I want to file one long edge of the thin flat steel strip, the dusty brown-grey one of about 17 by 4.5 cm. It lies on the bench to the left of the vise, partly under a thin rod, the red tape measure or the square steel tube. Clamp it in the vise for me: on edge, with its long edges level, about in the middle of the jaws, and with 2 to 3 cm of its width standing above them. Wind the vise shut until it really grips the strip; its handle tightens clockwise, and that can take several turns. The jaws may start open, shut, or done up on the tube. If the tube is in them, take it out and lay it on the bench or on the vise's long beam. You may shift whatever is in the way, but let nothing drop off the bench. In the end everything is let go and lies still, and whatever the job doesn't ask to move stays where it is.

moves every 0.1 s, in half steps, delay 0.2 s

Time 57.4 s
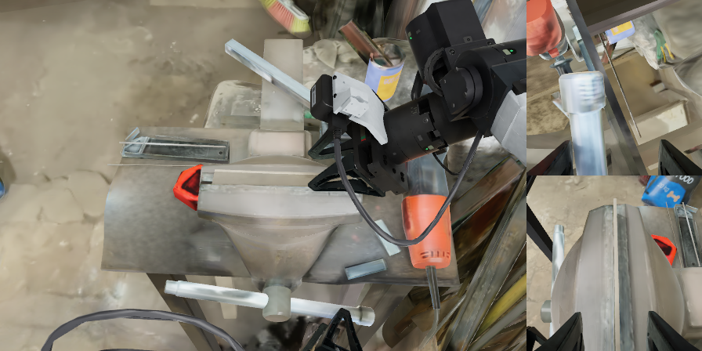C557 R515623332421562504506502600045 L525682300532522592465593489054

R591464477508512500508 L482316502469462335500
R579480476506510500508 L484312500468460333500
R564494478502508500500 L475324498469460337500
R536512487 L470334495469462343500
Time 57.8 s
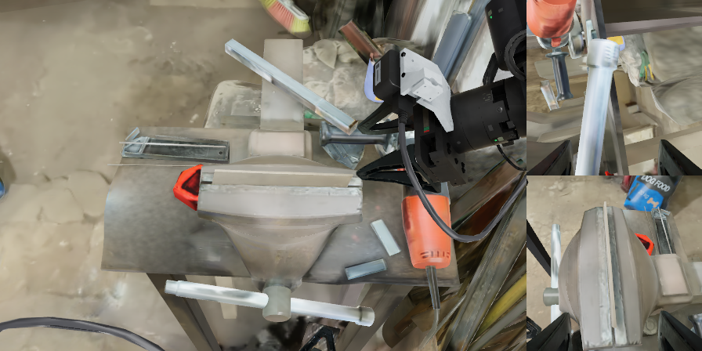C557 R530612330420559515514494599058 L519671296537525589496597474054

R517522494 L467336494469464343500
R505528497495498495500 L473346499471464353500
R504528499493500496500 L478356501474464362500
R504526501493500496500 L485382508481464383500
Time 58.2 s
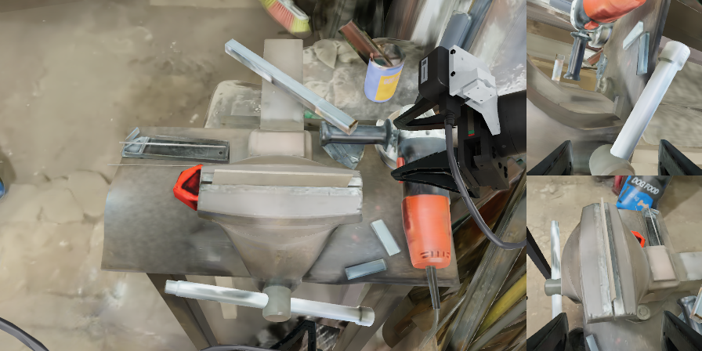C557 R534610328420558517515492598060 L515658293542524588530587462054

R504526501493502496500 L488400511487466398500
R503524503495500497500 L491410515492468409500
R503522503 L493408514494468413500
R503514505 L495406514494468413500
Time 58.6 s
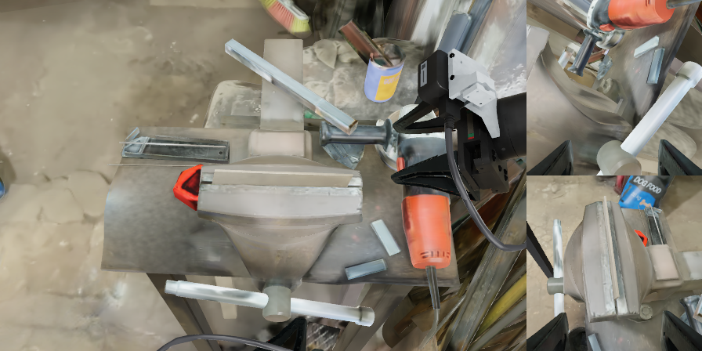C557 R534611328420558516515494599060 L514655292542524587542580457054

R502510508 L497404513494468413500
R502508508 L497406513495468415500
R502508508 L497414513496470420500
R501506506 L499426513497474431500
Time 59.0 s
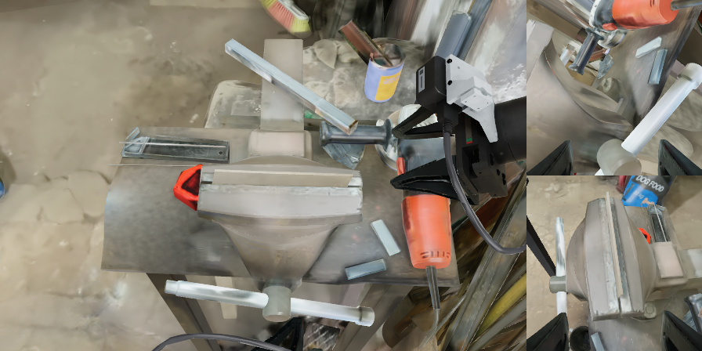C557 R534612327420558515515495599060 L513653292542522588549576458054

R501504504 L499442511497478441500
L496454509498482453500
L498466507498486461500
L499474504499490471500
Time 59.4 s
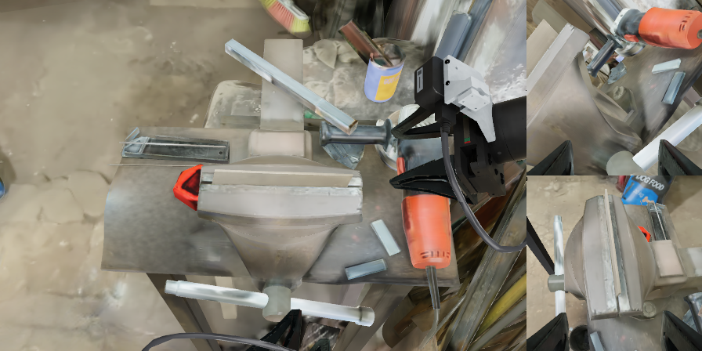C557 R534613328421559515515494599060 L513647293539515591565566462054

L500484502498494482500
L502492500499498490500
hold
hold
